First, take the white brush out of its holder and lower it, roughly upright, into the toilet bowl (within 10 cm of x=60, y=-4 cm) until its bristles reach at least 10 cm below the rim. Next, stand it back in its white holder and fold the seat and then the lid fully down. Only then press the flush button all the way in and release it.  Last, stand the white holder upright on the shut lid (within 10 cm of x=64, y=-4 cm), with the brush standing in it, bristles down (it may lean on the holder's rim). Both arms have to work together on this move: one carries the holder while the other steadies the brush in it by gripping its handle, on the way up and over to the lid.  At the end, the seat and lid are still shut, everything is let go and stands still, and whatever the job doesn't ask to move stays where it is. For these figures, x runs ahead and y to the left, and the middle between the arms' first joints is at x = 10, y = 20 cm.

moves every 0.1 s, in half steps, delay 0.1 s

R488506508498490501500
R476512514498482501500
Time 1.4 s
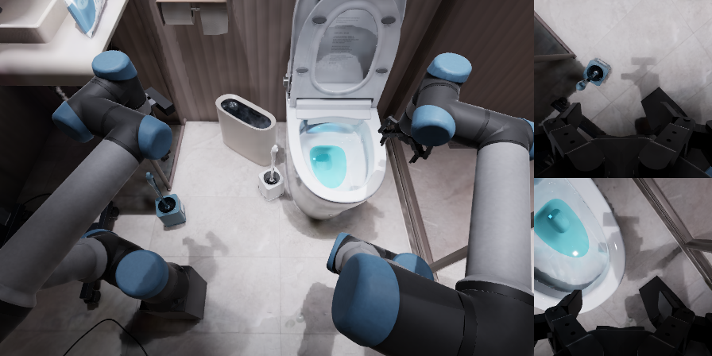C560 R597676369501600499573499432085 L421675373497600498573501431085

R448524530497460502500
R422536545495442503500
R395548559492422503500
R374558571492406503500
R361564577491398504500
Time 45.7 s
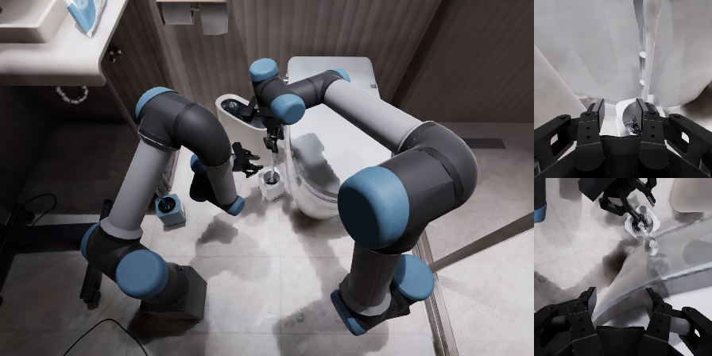C560 R511704402517598491536503593055 L496764418573559536534514407036

R457562597503486483500 L558626422467476491500
R463554578504488485500 L552602438476480492500
R474538551503492491500 L536566461484486494500
R482524531503494493500 L523540477491492497500
R490514517 L512520489496496498500
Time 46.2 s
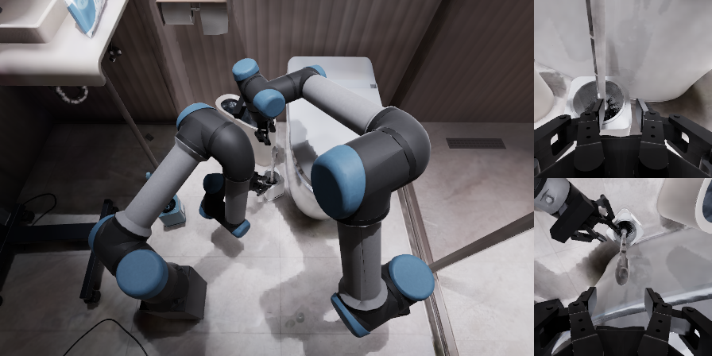C560 R506713415525596493530499595055 L504783406571561534545497411036

R493506507 L507508496
R495504503
R497502502
hold
hold
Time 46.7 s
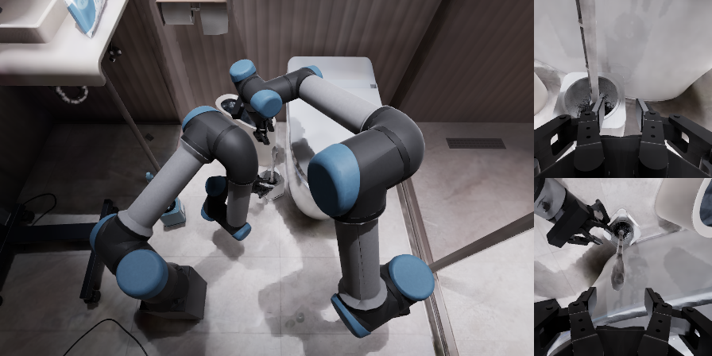C560 R505714417527596494529498596055 L505785405571562534546496411036

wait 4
R505516497
R510534493
R519566489
R529596485501500502500
R535614484
R538626484
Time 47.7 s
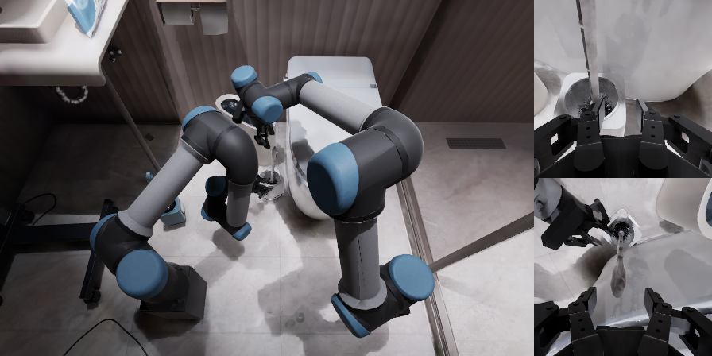C560 R506720416526596495528497596055 L505785405571561534546496411036

R536614485
R531600489
R523572492
R517546493
R514528495
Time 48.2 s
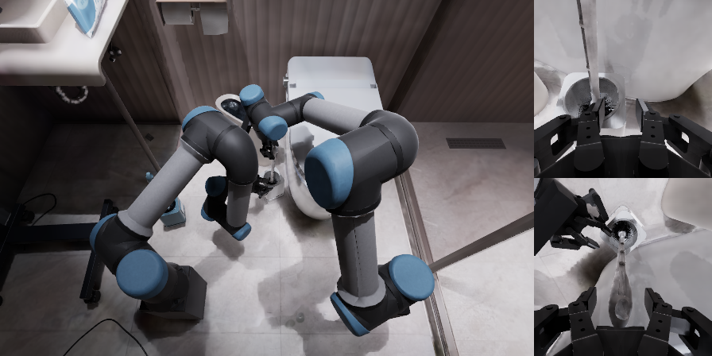C560 R510736415526597495528497596055 L505785405571561534546496411036

R509516496
R508510497
R508506497
R506504498
R504502499
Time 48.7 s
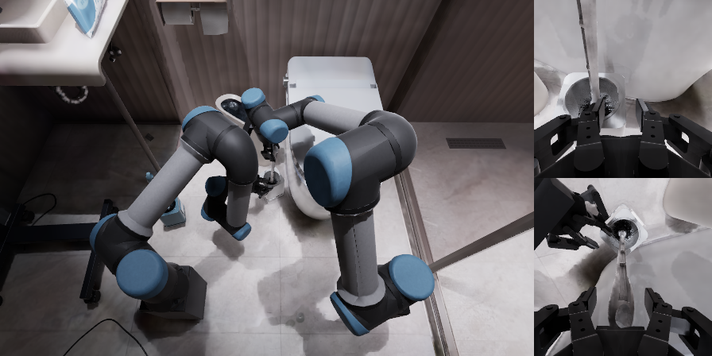C560 R511738414526596495528497596055 L505785405571561534546496411036

hold
hold
hold
hold
R499500498502500499460
R499498498502500499460
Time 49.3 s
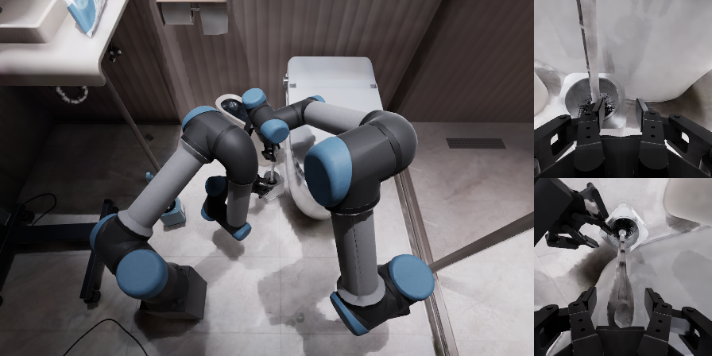C560 R511738414526596495529497596055 L505785405571561534546496411036

R499498498502500499460
hold
R497496499501500502460
R497496499501500502468
R495496513496500501476 L512506504
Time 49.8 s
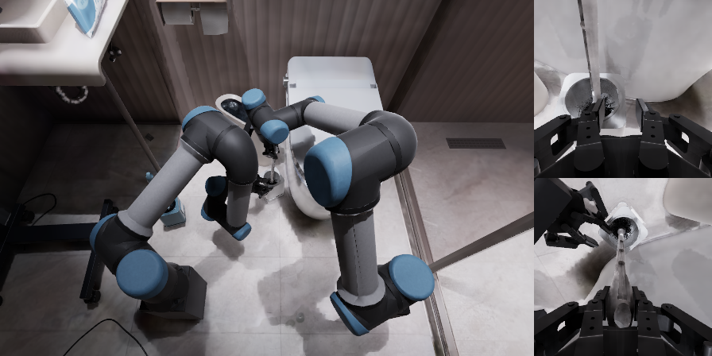C560 R512738414527596495529497596024 L505785405571561534546496411036

R495496528492500498476 L523514509
R493496543488500496476 L538524513
R494498555482500495490 L547532516
R495498561482500495490 L548540518
R497500563482500495490 L546544517
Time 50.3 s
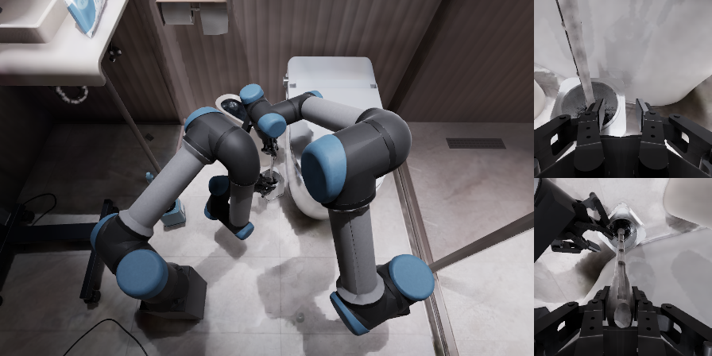C560 R510738418528596491529501596024 L509786407571561535546496411036

R499500549485500496490 L540544516
R499500534489500498490 L535546515
R502502521494500499490 L531544513
R503502512 L528542513
R503502508 L520534508
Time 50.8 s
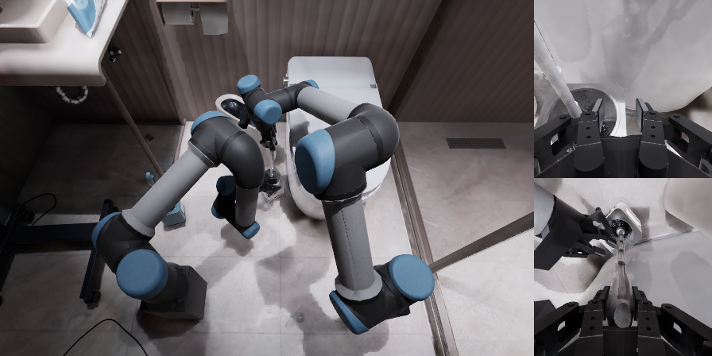C560 R510738424529594485529506596024 L515791410571561535546496411036

R503502505 L513526505
R503502505 L507520500
R502500503 L503514498
L501512497
L499510498
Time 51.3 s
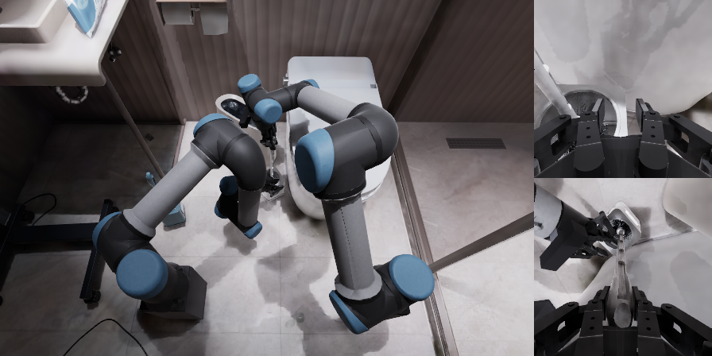C560 R510738425529594485529507596024 L517794411571561535546496411036

L499510498
L499508498
L499504498
hold
hold
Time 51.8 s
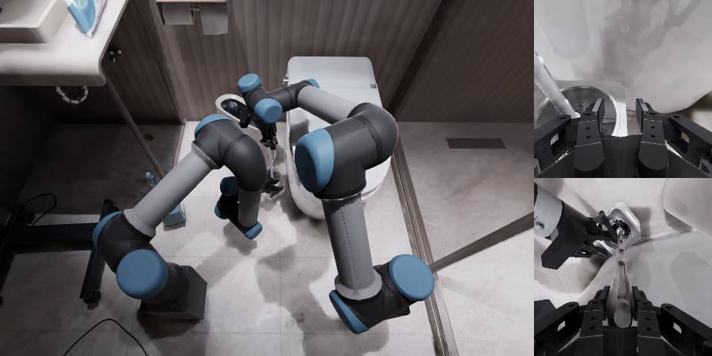C560 R510738425529594484529507596024 L517795410571561534546496411036

hold
hold
L500498500500498500464
L500498500500498500464
L500496500500498500464
L501496502
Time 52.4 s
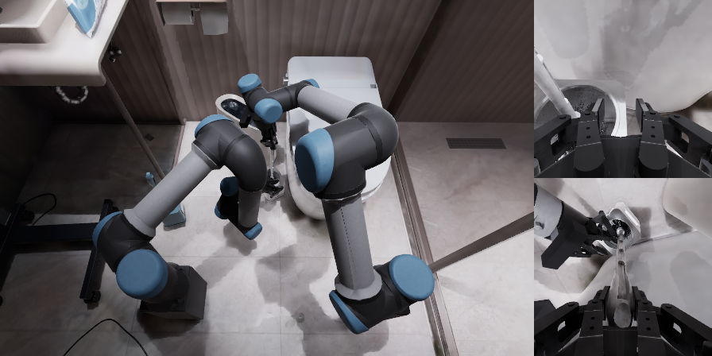C560 R510738425529594484529507596024 L517795410571562535547496412032

R500498500 L501496502500500500472
L501494502500500500484
R503476501 L498478501500500500484
R506454501 L495460503500500500484
R496416501501486502490 L481424501500508500490
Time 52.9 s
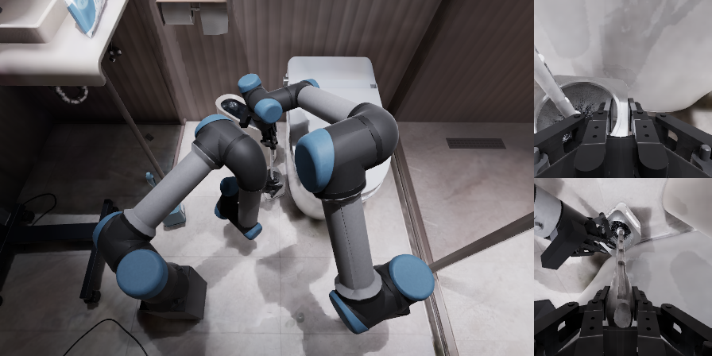C560 R510737425529594484529507596024 L517794410570562535547496412016

R482382502502474503490 L466392499500514500490
R469352504503456505490 L450360498500524500490
R456330503504444507490 L438336494499532498490
R452318501504436507490 L431322494499536498490
R448310499504430507490 L427314492501538497490
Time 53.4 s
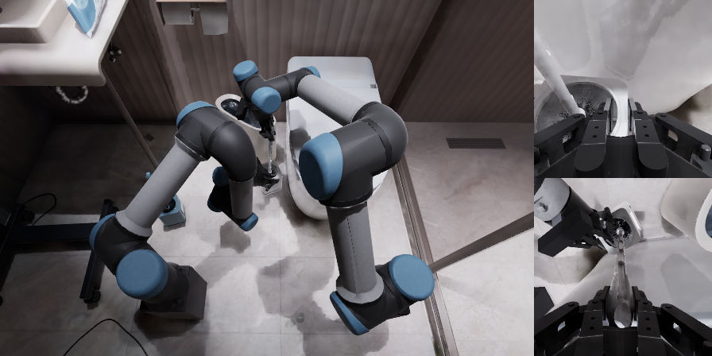C560 R507721425529595490514507599024 L512778410573562529540496408017

R452304494504430507490 L429310485502538499490
R456302489504430507490 L434306482502538499490
R465300480504432507490 L443304473502538499490
R474298472504432507490 L452302468500536500490
R484298462504436507490 L464302457499536498490
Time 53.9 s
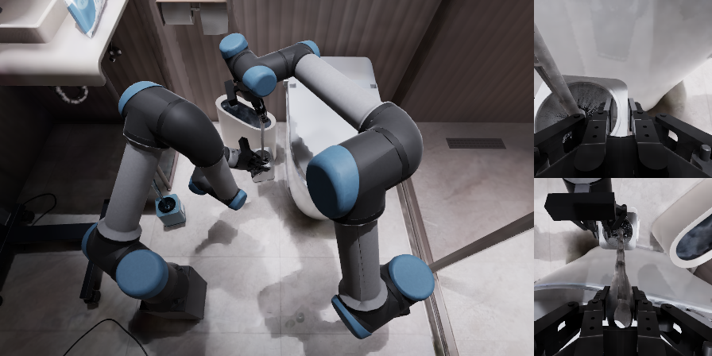C560 R501693424527596502478505597024 L502750408577562514521496402017

R494298456503438505490 L472304451499534498490
R501300448505442504490 L482304445499532498490
R508300444505444504490 L488306440501530497490
R510302440505446504490 L493306440502530499490
R513302438505446504490 L495306438502530499490
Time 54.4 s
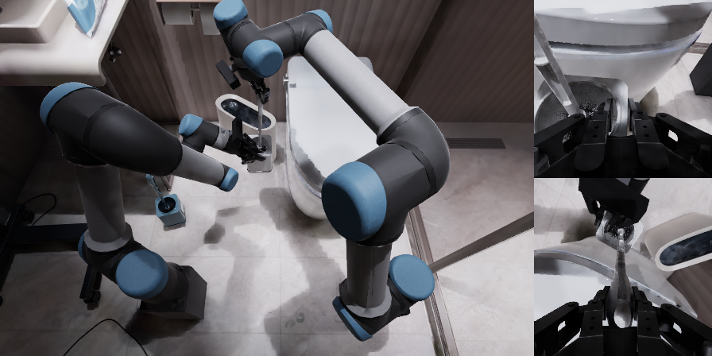C560 R500663417523597511449502586024 L498721401579562500504495400017

R515302437505446504490 L497306439500530500490
R515302437505446504490 L500304440500530500490
R531306443505446504490 L515308444499530498490
R543310446505444504490 L528310449501530497490
R585330464504446507490 L561330466502530499490
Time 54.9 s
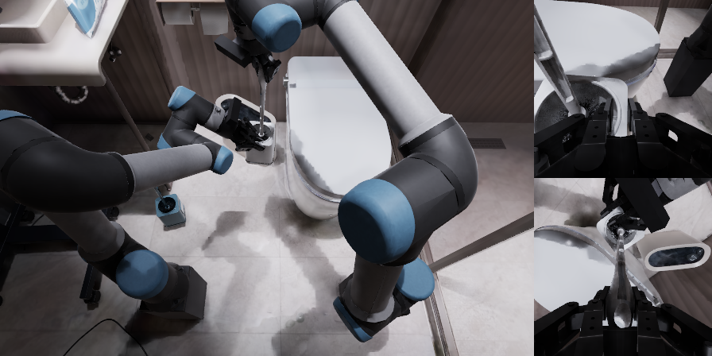C560 R502635408516597519427499569024 L498693392578562488488495401016

R620348481506446508490 L590348480502530499490
R656384503505452511490 L621382500503526501490
R683416521503458512490 L643412515503524501490
R698448535503464512490 L657444529503520501490
R706472544503470512490 L665470540503518501490
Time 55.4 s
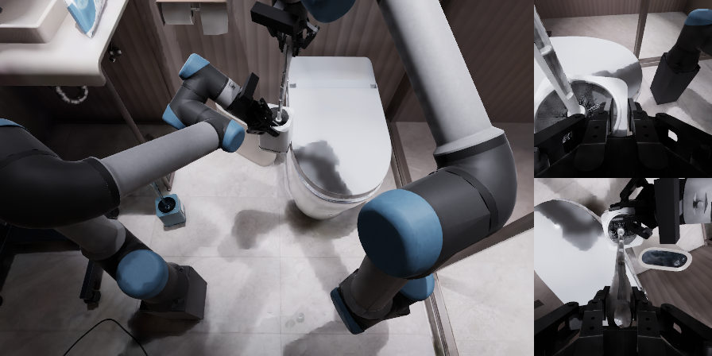C560 R520614406506597524412494547024 L512672390575562478474496403016

R709486549505474514490 L670486547503516501490
R711496551505476514490 L672496550503514501490
R712500552505476514490 L673502552503514501490
R713502551506476513490 L673504552503514501490
R711506551506476513490 L673508552503514501490
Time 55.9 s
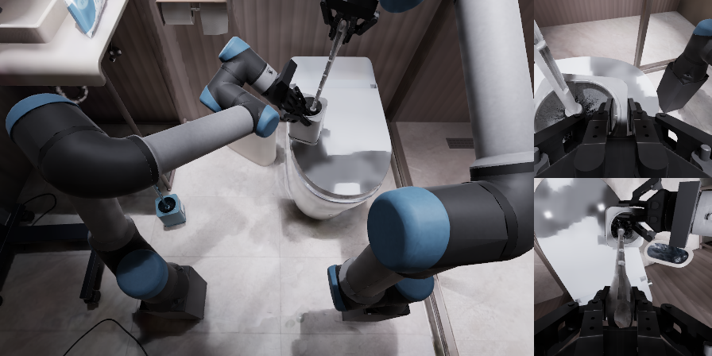C560 R551612414496597525407487534024 L537669397573563473466498406016

R709512549506476513490 L670512551503514501490
R685536541506480513490 L647536543503512501490
R663558534503484512490 L624560537501510502490
R617572522504490509490 L587576525501506502490
R578580515502494506490 L557584517
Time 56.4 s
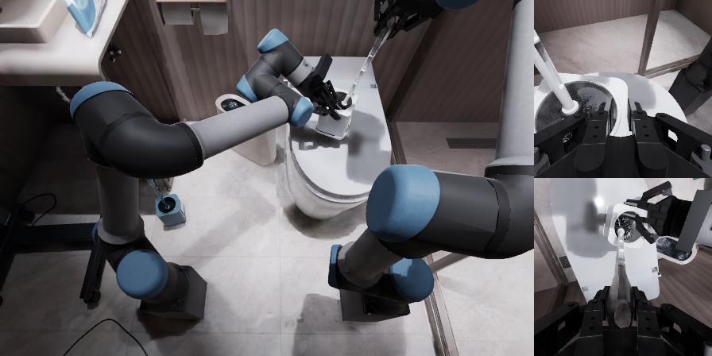C560 R579615421486595527405480523024 L560672403571563469460499408016

R544562509 L534566511
R524542503 L519546507
R513524501 L509530503
R507512500 L504518502
R506506501 L504512502
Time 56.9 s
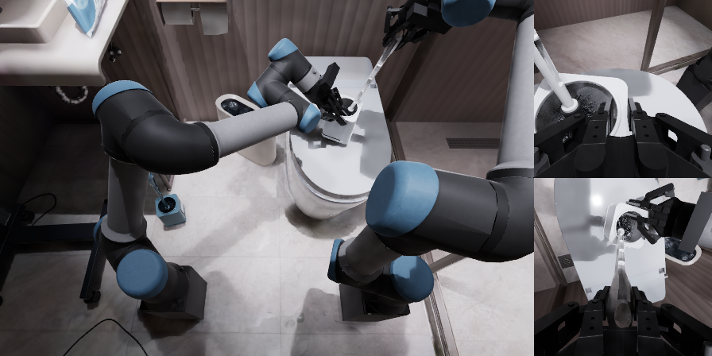C560 R586624422484595527405478521024 L565680405570564468460499409016

R503502501 L501508502
L501506502
hold
hold
hold
